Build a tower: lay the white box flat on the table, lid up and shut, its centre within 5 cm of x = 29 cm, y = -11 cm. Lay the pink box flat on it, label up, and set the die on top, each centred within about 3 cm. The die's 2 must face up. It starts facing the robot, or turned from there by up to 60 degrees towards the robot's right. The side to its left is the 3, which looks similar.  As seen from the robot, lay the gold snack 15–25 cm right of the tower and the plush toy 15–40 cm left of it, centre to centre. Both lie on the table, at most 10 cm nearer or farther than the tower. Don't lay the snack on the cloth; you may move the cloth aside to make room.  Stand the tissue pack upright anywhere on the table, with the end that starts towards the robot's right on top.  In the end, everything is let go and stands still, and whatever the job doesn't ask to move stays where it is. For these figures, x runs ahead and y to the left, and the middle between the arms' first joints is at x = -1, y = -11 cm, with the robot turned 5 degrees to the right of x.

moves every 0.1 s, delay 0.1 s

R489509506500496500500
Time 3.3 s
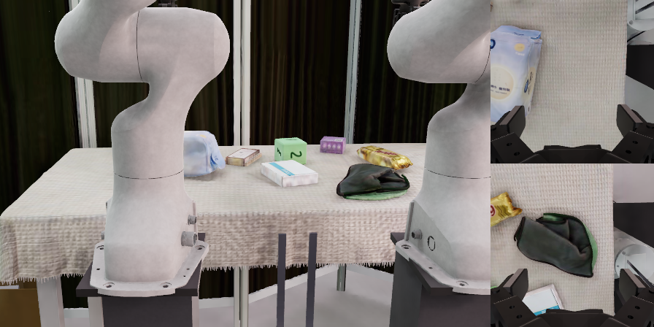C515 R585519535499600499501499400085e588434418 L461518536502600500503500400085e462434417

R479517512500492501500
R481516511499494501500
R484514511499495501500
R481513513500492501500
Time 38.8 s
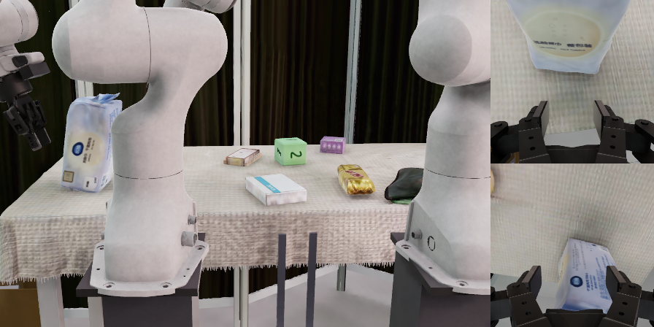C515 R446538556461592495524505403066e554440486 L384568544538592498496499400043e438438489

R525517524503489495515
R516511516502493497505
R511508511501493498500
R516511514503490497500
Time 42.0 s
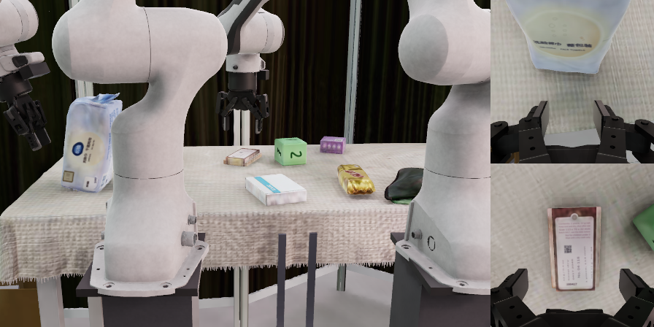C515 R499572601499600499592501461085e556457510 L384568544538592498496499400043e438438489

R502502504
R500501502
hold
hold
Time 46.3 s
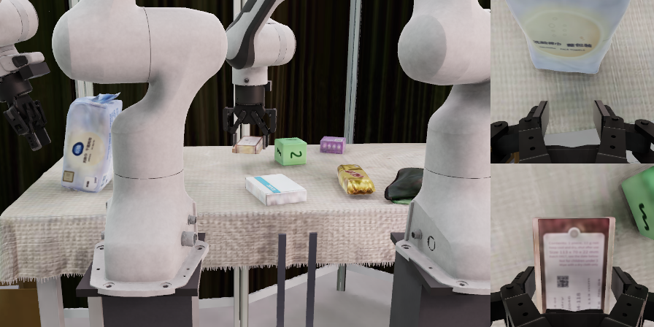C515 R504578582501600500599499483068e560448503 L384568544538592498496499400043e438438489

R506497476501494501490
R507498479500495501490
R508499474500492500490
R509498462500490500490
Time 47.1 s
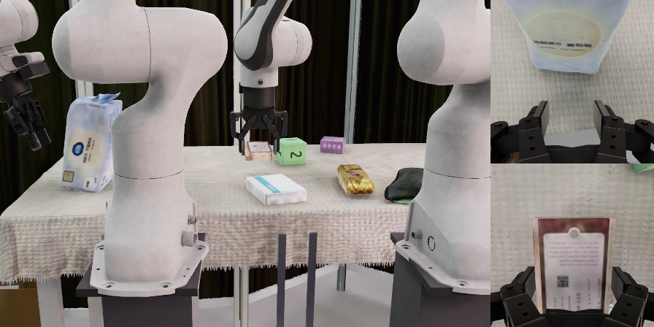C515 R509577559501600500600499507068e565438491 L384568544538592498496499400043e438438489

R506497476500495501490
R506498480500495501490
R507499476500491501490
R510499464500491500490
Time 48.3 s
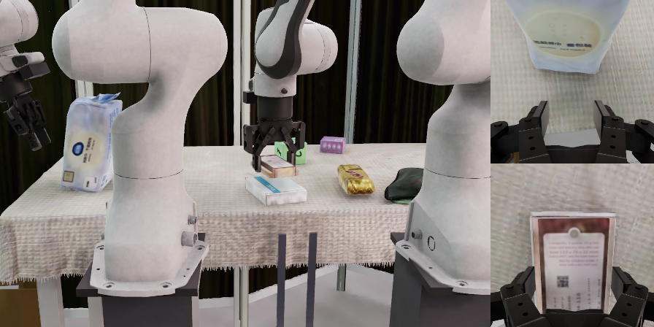C515 R517578530500600500594500535068e570430475 L384568544538592498496499400043e438438489

R501505497
R501506499
R500507500
R500508501
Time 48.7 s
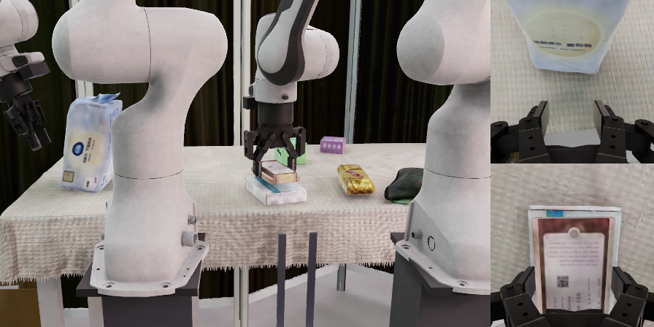C515 R517581529500600500593500536068e569431477 L384568544538592498496499400043e438438489

R499508501
R499505501
R499502501
R500499501501500500516
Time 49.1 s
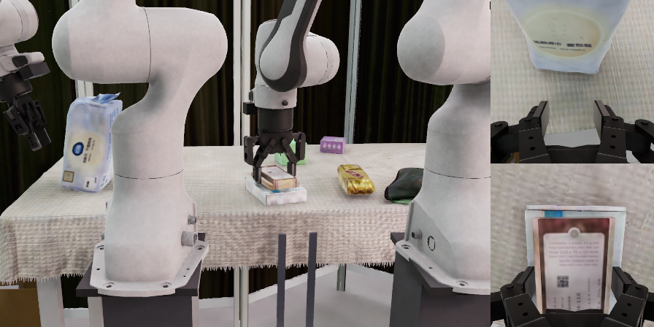C515 R517584529500600500593500535068e568432480 L384568544538592498496499400043e438438489

R500499501500500500516
R501500500500500500516
R501500500500500500510
hold
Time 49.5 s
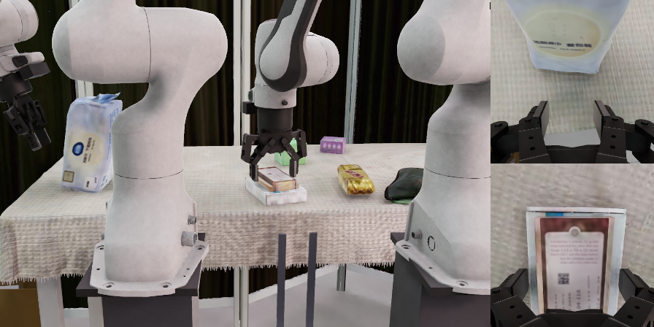C515 R516583529500600500593500536084e568432479 L384568544538592498496499400043e438438489

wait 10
R501490504
R502480509501500500500
R505476520503500501500
R506482527504500502500
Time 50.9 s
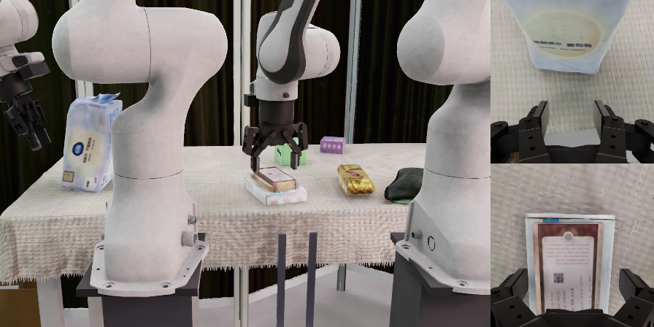C515 R517578532500600502593500536084e570431477 L384568544538592498496499400043e438438489

R508488531504501502500
R508491534504501502500
R506493534505500501500
R507497534505500501500
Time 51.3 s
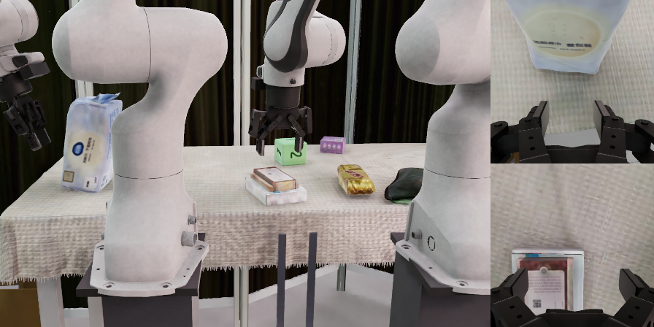C515 R520573543497600508594500535084e573430475 L384568544538592498496499400043e438438489

R504500521
R504500521503500502500
R504498527504500502500
R509499538505501502500
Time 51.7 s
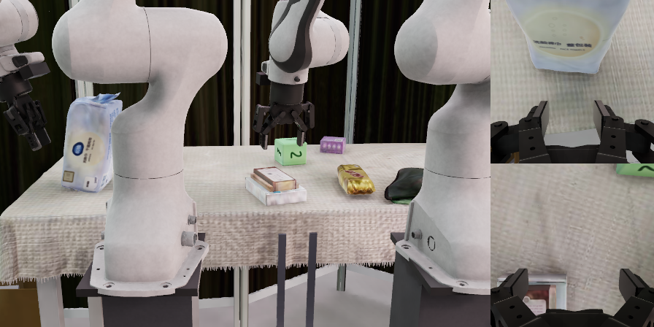C515 R523571555495599515594500535084e573431479 L384568544538592498496499400043e438438489

R506502524
R502501521503500501500
R503498526504500502500
R508498538505500502500
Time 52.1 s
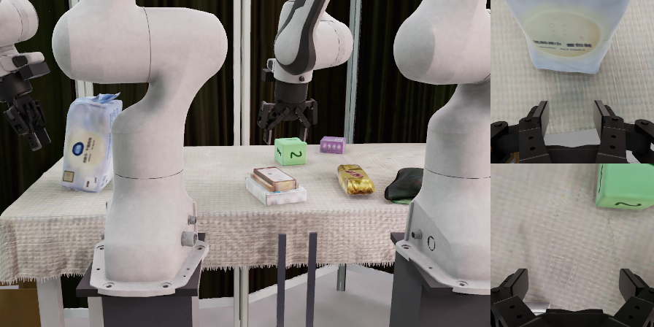C515 R525570567493598521594500534084e573433484 L384568544538592498496499400043e438438489

R506502523
R503501520503500501500
R503498526504500502500
R508498536505501502500
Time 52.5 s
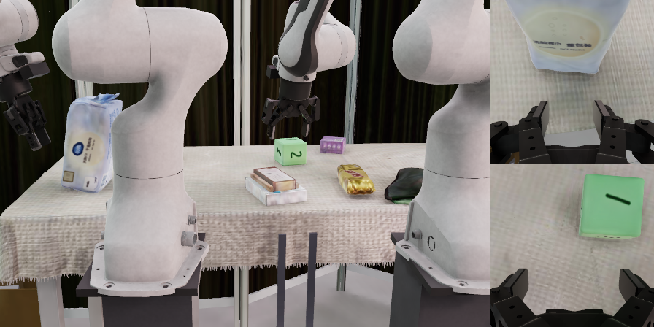C515 R527570576491596525594500535084e574434488 L384568544538592498496499400043e438438489

R506502524503501501500
R501501516502500501500
R501499514502500501500
R503499519502500501500
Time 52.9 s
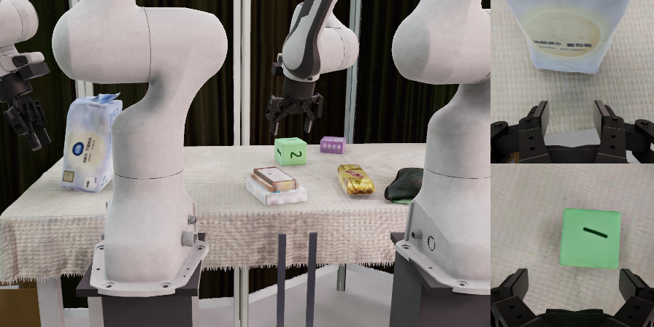C515 R530569587489594531594500534084e574437493 L384568544538592498496499400043e438438489

R503502515502500501500
R501501511
R501501508
R501500508501500500500
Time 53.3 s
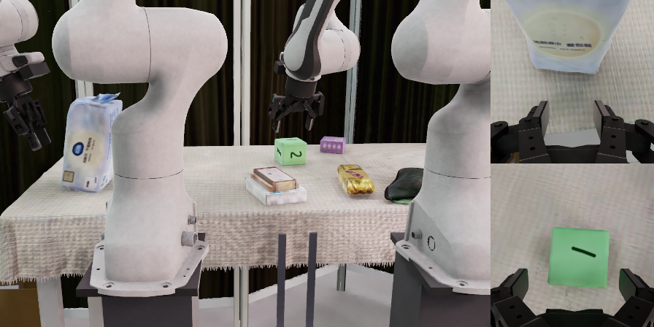C515 R532569593488593534594500534084e574438496 L384568544538592498496499400043e438438489

R500501508
R501501508501500501500
R502501508
R501501505
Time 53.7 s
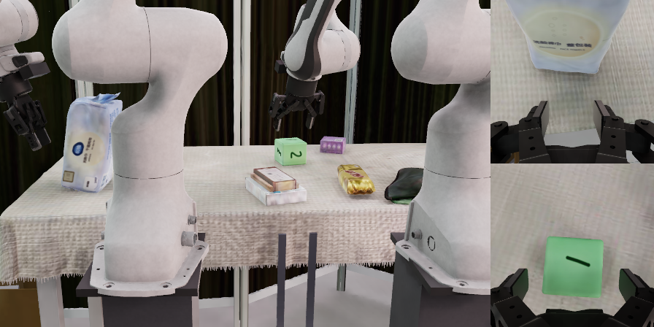C515 R532568596488593535594499534084e575439497 L384568544538592498496499400043e438438489

R498501502
R498501500
hold
hold
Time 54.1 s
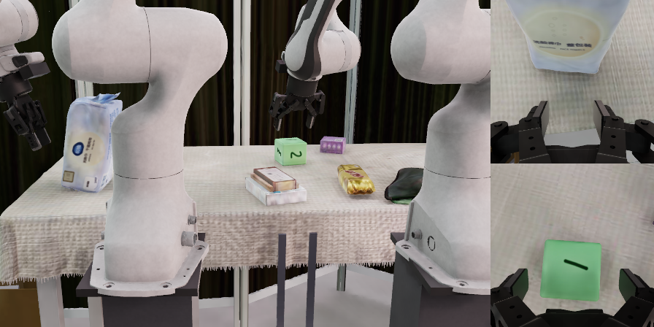C515 R532568596488593535594500534084e575439498 L384568544538592498496499400043e438438489

hold
hold
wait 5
R498513500501504500500
R496526499501508500500
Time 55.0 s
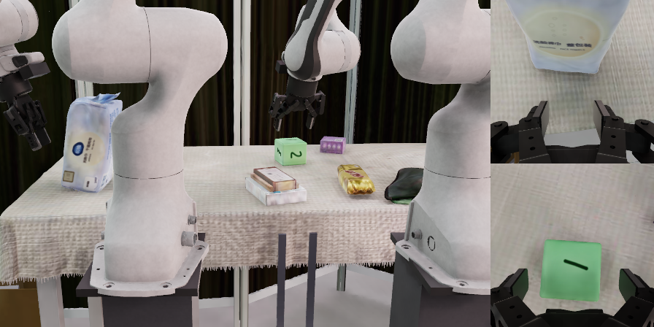C515 R532569596488593535595500533084e574440499 L384568544538592498496499400043e438438489

R495534502501505500500
R497531506
R502522510
R500519506
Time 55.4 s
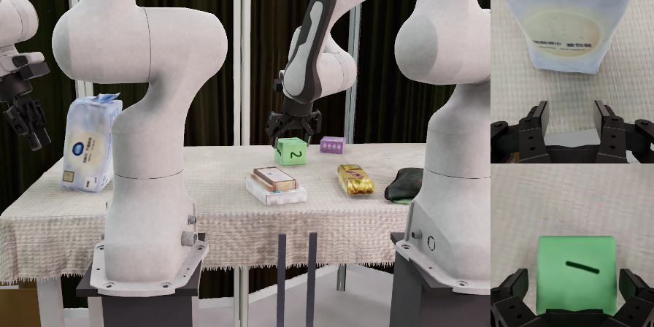C515 R531582597490593536596500527084e568446505 L384568544538592498496499400043e438438489

R497510501501500500460
R499502501501500500460
R501497501500500500460
R501498500500500500460
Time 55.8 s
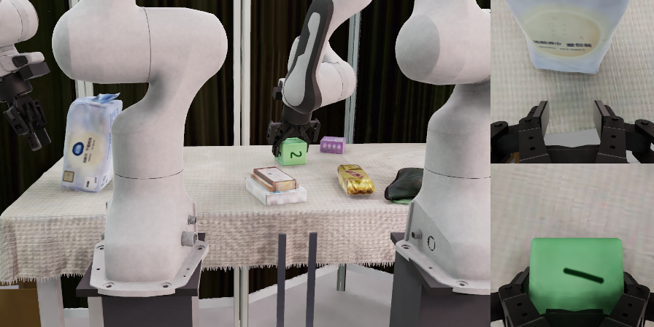C515 R531586598490593536596500527067e566449508 L384568544538592498496499400043e438438489

R501499499500500500460
R500499499500500500460
R500499499500500500460
hold
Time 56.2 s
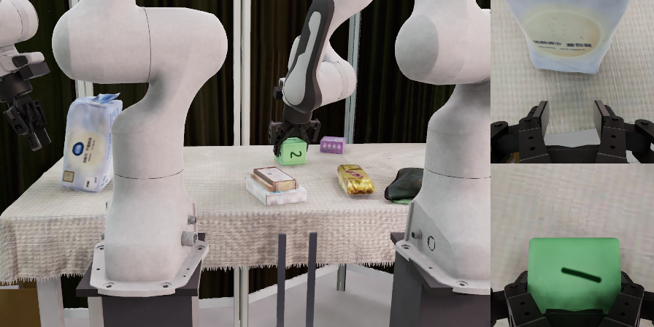C515 R531586598490593536596500527064e567449507 L384568544538592498496499400043e438438489

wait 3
R500477499
R500455500
R501462499
R501490498
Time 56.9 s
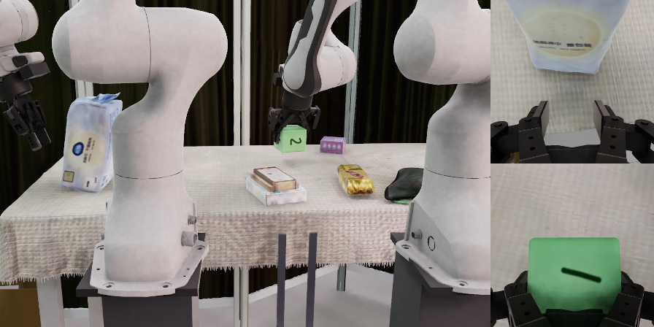C515 R530577599489592536596500527064e570444503 L384568544538592498496499400043e438438489

R498512498
R498506502
R500496503
hold
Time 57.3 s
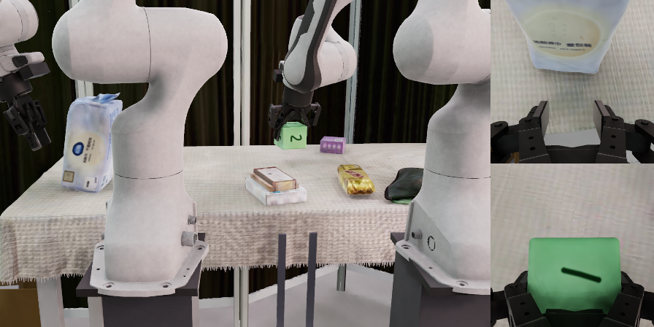C515 R531574598489593536596500527064e571443502 L384568544538592498496499400043e438438489

hold
hold
hold
R498499488493502500490
R495497476485505501490
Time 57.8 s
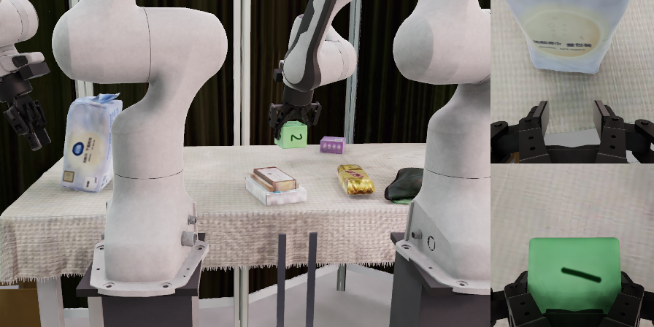C515 R531575597490593534596501526064e572442501 L384568544538592498496499400043e438438489

R493493470481506501490
R494491472481506501490
R494496471481505501490
R494495471481505502490
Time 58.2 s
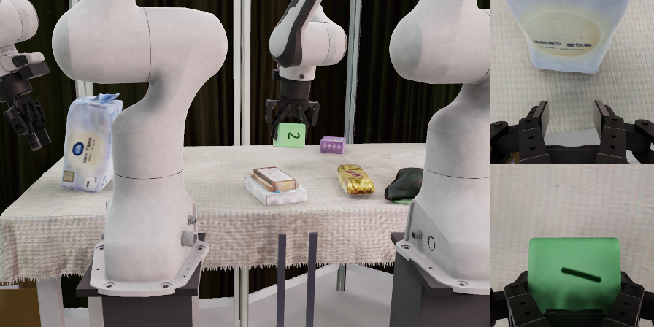C515 R529573587491599513598507518064e575440498 L384568544538592498496499400043e438438489

R495493472481506501490
R494494472481506501490
R493494472482506501490
R493495472482506501490
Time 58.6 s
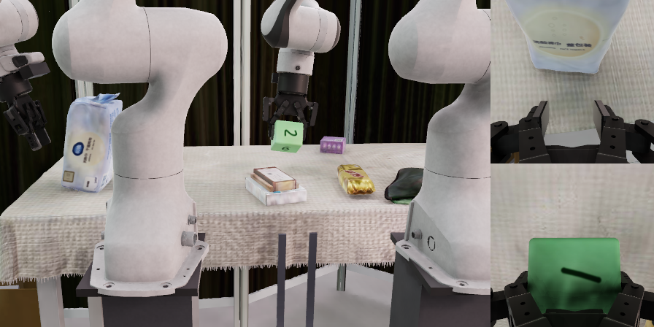C515 R526571572489598483599512505064e576439498 L384568544538592498496499400043e438438489

R494495472481506501490
R493494473481506502490
R494495473481506501490
R495494473481506501490
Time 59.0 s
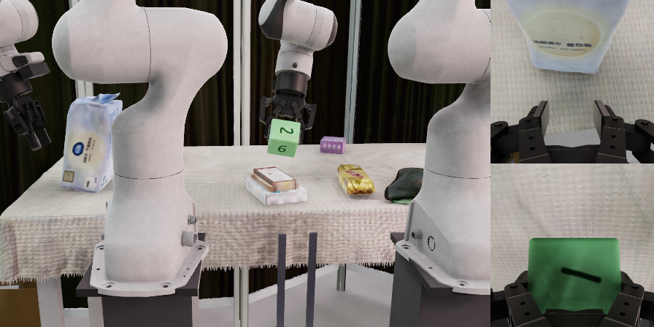C515 R523569560484589458599514492064e577441501 L384568544538592498496499400043e438438489

R493494473482506501490
R493494473482506501490
R494495472481506501490
R493495473481506501490
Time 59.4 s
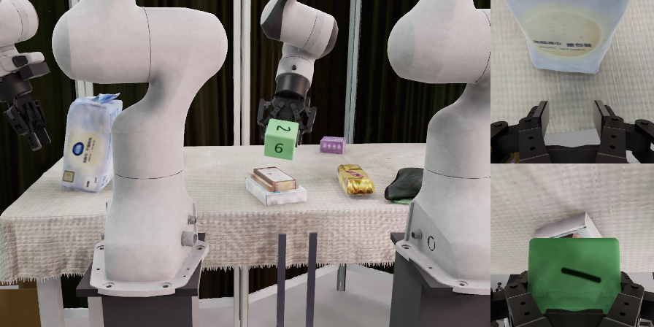C515 R521566547478574437597511480064e578444505 L384568544538592498496499400043e438438489

R494495474482506501490
R494494473482506501490
R494496473482506501490
R495498476484505501490
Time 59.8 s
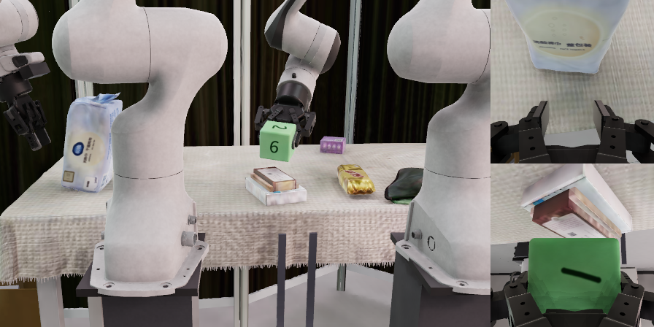C515 R518564535471554421595506469064e579448509 L384568544538592498496499400043e438438489

R497499484489503500490
R497503491493502500490
R498507494495502500490
R499511494495502500490
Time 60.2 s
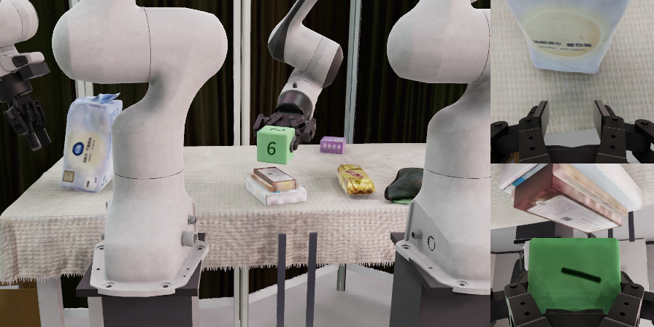C515 R517565529467542416593502464064e580451513 L384568544538592498496499400043e438438489

R500509496496501500490
R499504499
R499503500
R500505500
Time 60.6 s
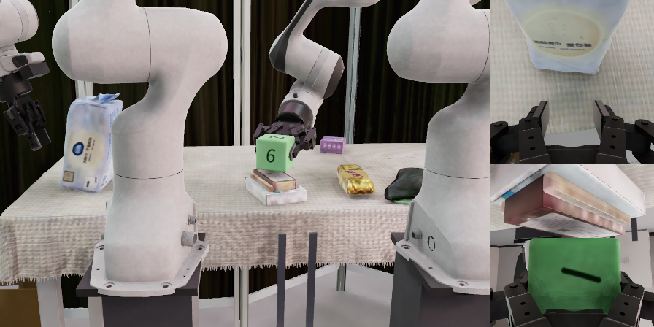C515 R516568527465537414593500462064e581454516 L384568544538592498496499400043e438438489

R500508500
R501509501
R501505501
R501502501
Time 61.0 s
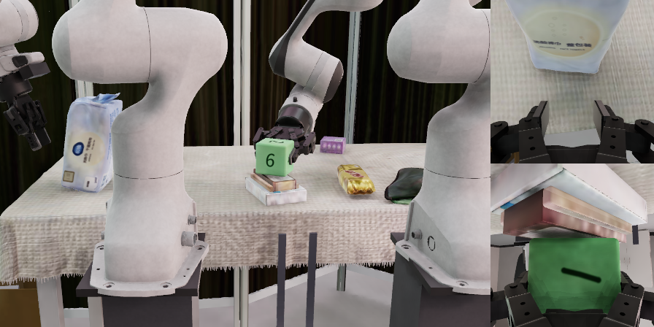C515 R516571527465537414593500462064e580456517 L384568544538592498496499400043e438438489

hold
R501500500500500499521
R501500500500500499521
R501500500500500500521
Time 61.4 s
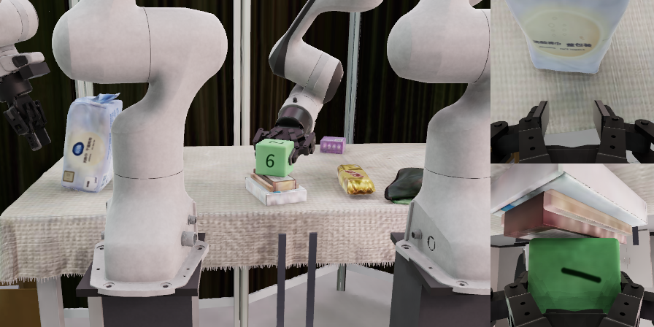C515 R516571527465537414593500462064e580456517 L384568544538592498496499400043e438438489

R501500500500500500513
hold
hold
hold
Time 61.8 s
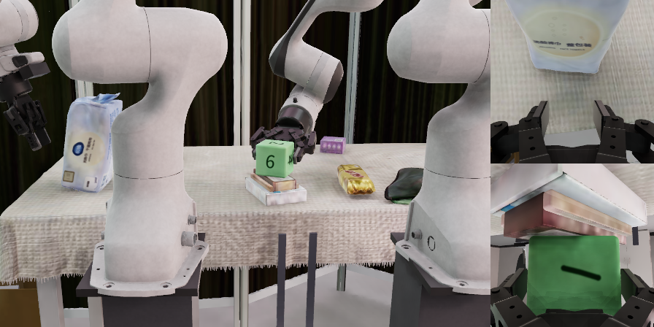C515 R516571527465537414593500462085e581456517 L384568544538592498496499400043e439438489

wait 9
R503493508 L503490505501500501500
R506486516 L505480510501501501500
R510479522 L511480521501504503540
R511479521 L514490527500507504540
R510480520 L515497532500507505539
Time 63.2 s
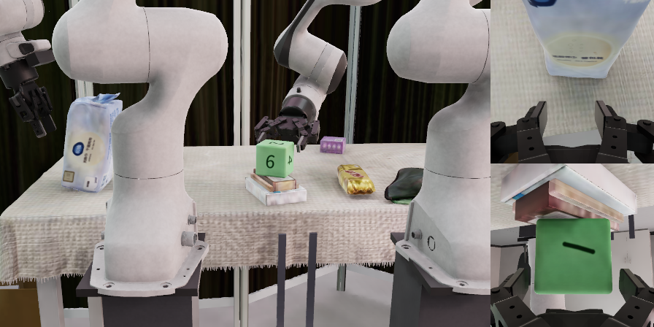C515 R519565534464537414592500462085e582455516 L387561551535594498491501400050e441436486

R507487514 L508498521500504503531
R509485512 L507498519501504503522
R512482511 L511501523501506503513
R515475515 L517502533501507504500
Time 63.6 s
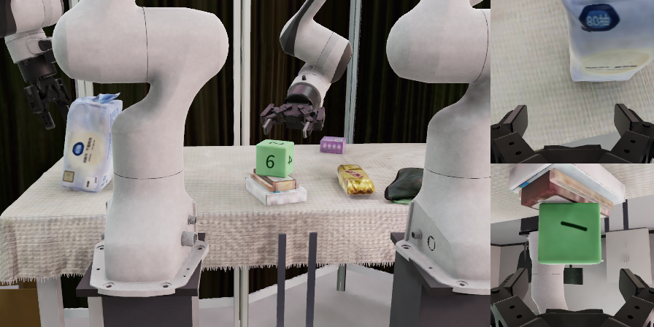C515 R522559539464537414592500462085e583454516 L391560559531595497485502401080e443437488

R511482511 L511502524501505503500
R510485509 L509501519501505503500
R512483510 L513500521501506504500
R516475515 L521500531501507505500
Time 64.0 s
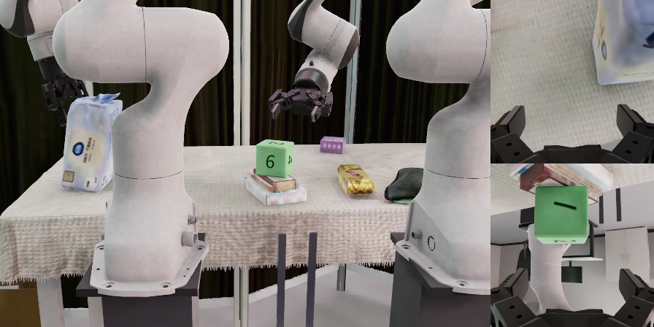C515 R528550544465537414592500462085e585452514 L398560571526597496474503403085e445438492

R512481511 L515502522501505504500
R504495503 L512502517501504503500
R498504498 L515500519501506504500
R499503500 L525500528501508505500
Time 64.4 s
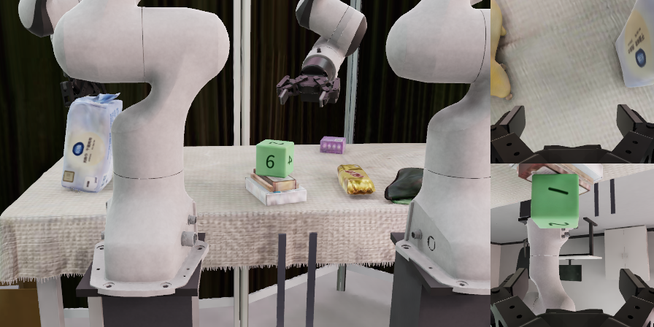C515 R532543548464537414592500462085e587451513 L404560579521598496467503406085e448439495

L518502521501505504500
L513502516501504503500
L516500516501506503500
L528500524501507504500
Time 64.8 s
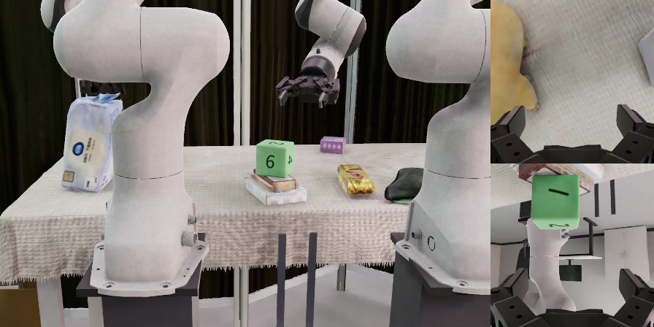C515 R531544547465537414592500462085e587451513 L414560589515599497457503410085e451441498

L521502518501504504500
L516503514501504504500
L518500514501506504500
L528500520501507504500
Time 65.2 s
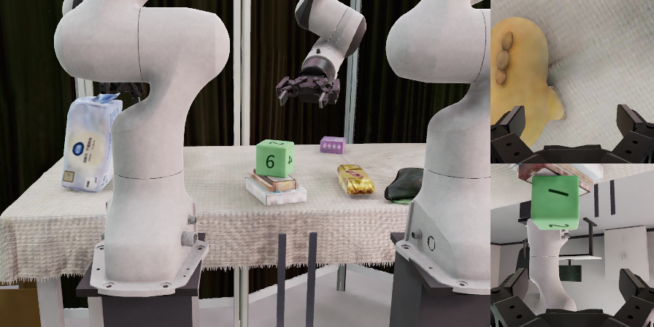C515 R531544547465537414592500462085e587451513 L423560597509600497450502414085e455442500

L522502516501505503500
L512504511501504503500
L510503508501504503500
L514503510501504503500
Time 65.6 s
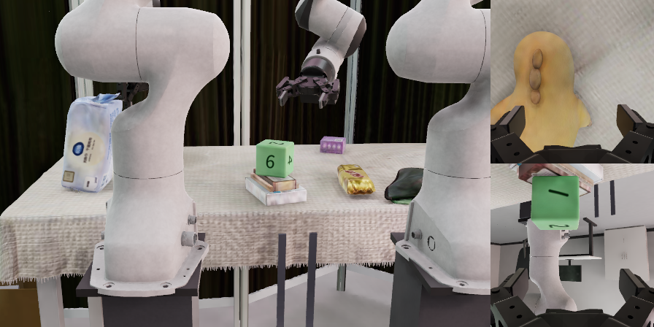C515 R531544548465537414592500462085e587451513 L431560602505600498444502417085e458443502

L512503509501503502500
L506503506
L505502504500502502500
L506502505
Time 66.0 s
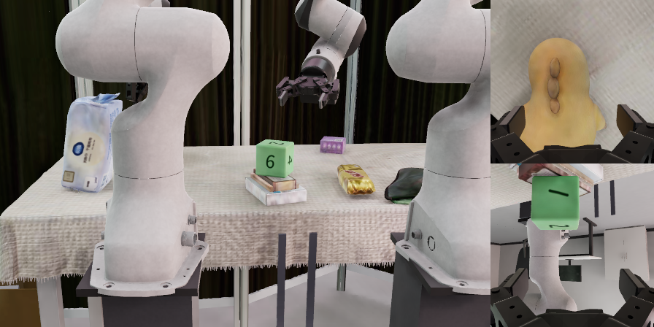C515 R531544548465537414592500462085e587451513 L437561606503600499440501420085e459444503

L506503505500501502500
L504502505501501501500
L504502504501502501500
L503501503
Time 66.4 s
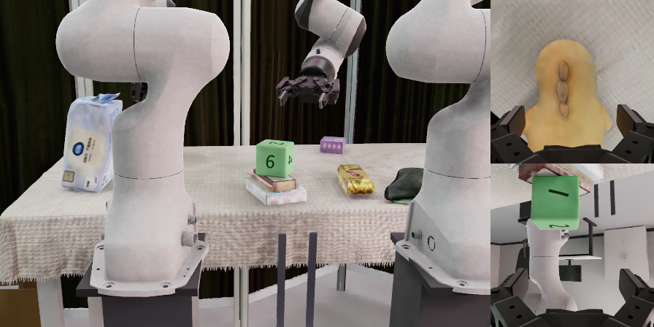C515 R531544548465537414593500462085e587451513 L439562607501600500438501422085e461444504

L501502501
L499501501
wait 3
L499516501
L499531501
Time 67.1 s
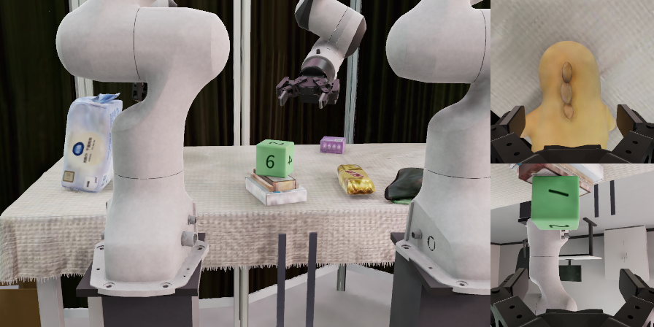C515 R531544548465537414593500462085e587451513 L440562608501600500437500422085e461445505

L500532500500500501500
L501527500
L500523500
L499526500
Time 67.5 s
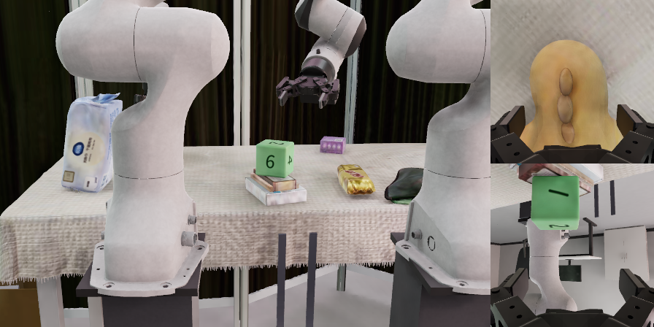C515 R531544548465537414593500462085e587451513 L440573608499600500437500422085e461449509

L499526501
L501510502500500499460
L501500501500500499460
L500498500500501500460
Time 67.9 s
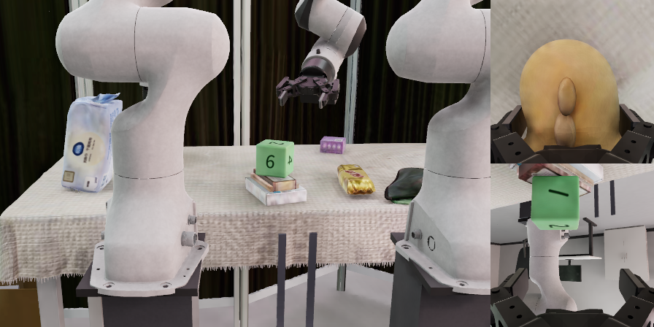C515 R531544548465537414593500462085e587451513 L440582608499600500437500422079e461453513

L500500499500501500460
L500500499500500500460
L500500499500500500460
hold
